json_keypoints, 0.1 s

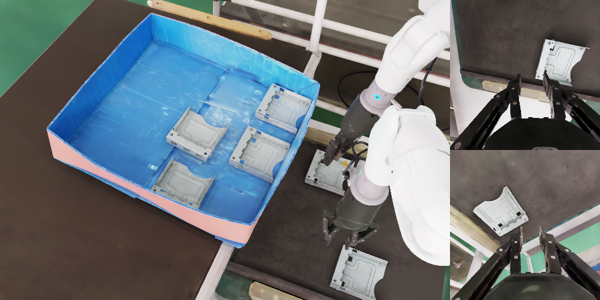R 487 -138 193, 24 5 -97, 50 85 17, 28. L 407 87 190, 8 -1 -100, -98 -18 -8, 39. Camera 431 698 1239, 24 -57 -79, -92 -39 0
{"right": {"points": [457.9, -144.5, 309.6, 474.5, -158.6, 189.2, 498.6, -117.5, 197.4]}, "left": {"points": [397.5, 88.1, 309.3, 378.5, 81.9, 187.3, 436.3, 92.6, 192.1]}}

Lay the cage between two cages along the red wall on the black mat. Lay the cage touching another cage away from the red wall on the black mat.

{"right": {"points": [460.4, -140.4, 368.6, 473.6, -142.7, 246.9, 510.6, -114.0, 260.1]}, "left": {"points": [425.3, 99.8, 367.7, 418.3, 86.3, 245.0, 473.1, 107.1, 253.9]}}
